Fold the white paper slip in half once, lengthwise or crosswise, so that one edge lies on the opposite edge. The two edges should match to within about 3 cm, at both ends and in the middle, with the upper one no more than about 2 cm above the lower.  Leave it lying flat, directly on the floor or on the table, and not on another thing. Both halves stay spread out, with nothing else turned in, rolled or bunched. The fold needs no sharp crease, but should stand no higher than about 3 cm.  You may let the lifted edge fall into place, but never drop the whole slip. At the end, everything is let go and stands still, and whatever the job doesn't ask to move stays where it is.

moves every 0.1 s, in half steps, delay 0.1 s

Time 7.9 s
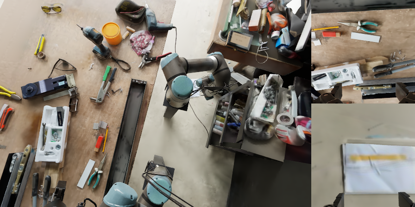C579 R622957385486599498491500600088 L407675195456589508479498402088

hold
hold
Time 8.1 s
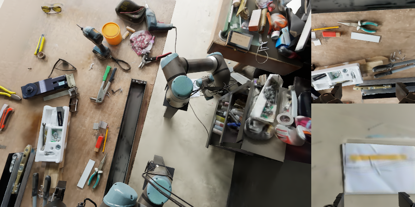C579 R622958385486599498491500600088 L407675195456589508479498402088

hold
hold
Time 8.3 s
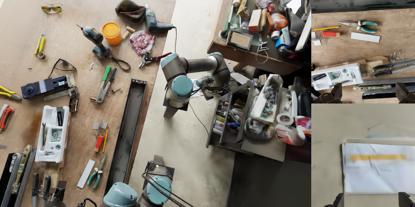C579 R622958385486599499491500600088 L407675195456589508479498402088

R492510490501500502460
R486520477499502504460
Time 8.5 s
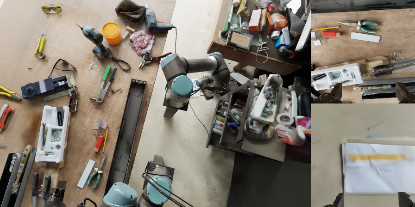C579 R622958385486599499491500600088 L407675195456589508479498402088

R470542455500502506460
R460560437499504511490
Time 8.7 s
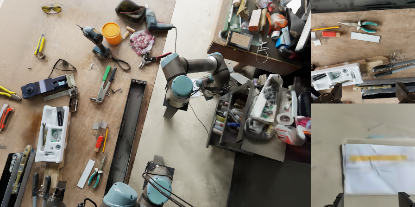C579 R621959384485599499492500600083 L407675195456589508479498402088

R449580422498506513462
R444596413499506515478
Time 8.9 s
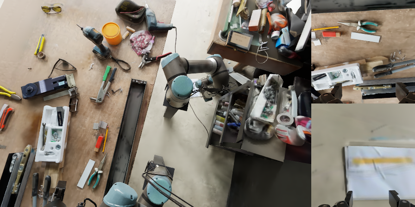C579 R619962381483599499492500600055 L407675195456589508479498402088

R445608419499506515492
R449616424499506515492
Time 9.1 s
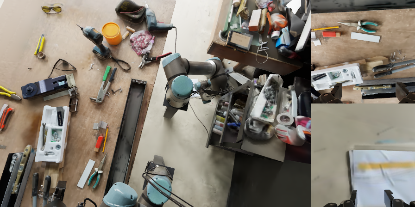C579 R616968376480598499494500600046 L407675195456589508479498402088

R461604441499504511500
R470592455501502508500
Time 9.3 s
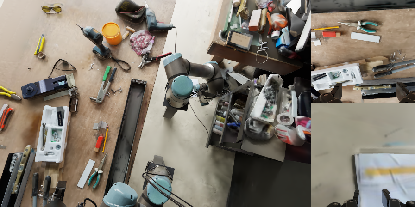C579 R613975371477597499495500600040 L407675195456589508479498402088

R480570471
R487550481
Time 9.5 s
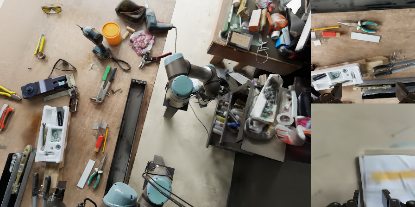C579 R611981369475597499496500600040 L407675195456589508479498402088

R494534489
R498522494
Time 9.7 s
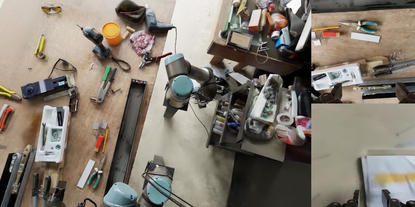C579 R610984367474597499496500600040 L407675195456589508479498402088

R499512496
R499508498
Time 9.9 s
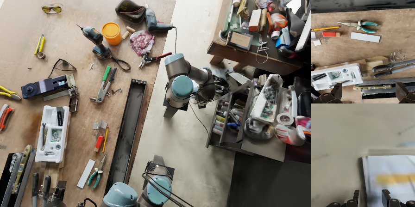C579 R610986367474597499496500600040 L407675195456589508479498402088

hold
hold
